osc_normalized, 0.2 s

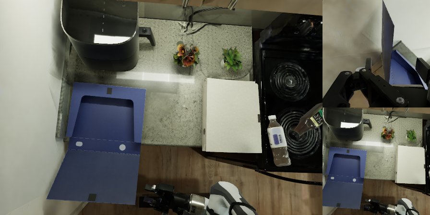R 299 300 132, 23 96 -17, 72 -5 69, 73. Camera 492 315 1050, 15 -8 -99, 0 -100 8

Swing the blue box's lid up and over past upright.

[-0.003, -0.001, 0.003, 0.017, -0.003, -0.008, -0.65]
